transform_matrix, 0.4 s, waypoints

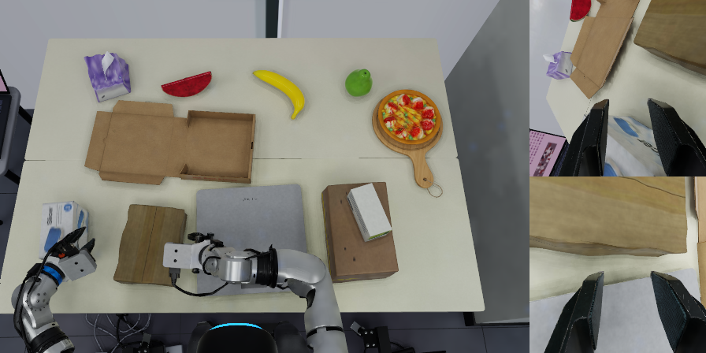R 285 127 78, 40 51 -76, 91 -13 39, 37. L 307 350 116, 79 -36 -49, -60 -34 -73, 32. Camera 65 -31 1081, 36 -2 -93, -4 -100 0
right matrix: -0.101 0.912 0.397 0.285 0.849 -0.129 0.513 0.127 0.519 0.389 -0.761 0.078; gripper: 0.037
left matrix: -0.097 -0.599 0.795 0.307 -0.869 -0.338 -0.361 0.350 0.485 -0.725 -0.488 0.116; gripper: 0.032

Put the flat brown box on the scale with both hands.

right matrix: -0.113 0.909 0.400 0.284 0.846 -0.123 0.518 0.131 0.520 0.397 -0.756 0.081
left matrix: -0.256 -0.646 0.719 0.304 -0.921 -0.061 -0.384 0.334 0.292 -0.761 -0.580 0.098; gripper: 0.031
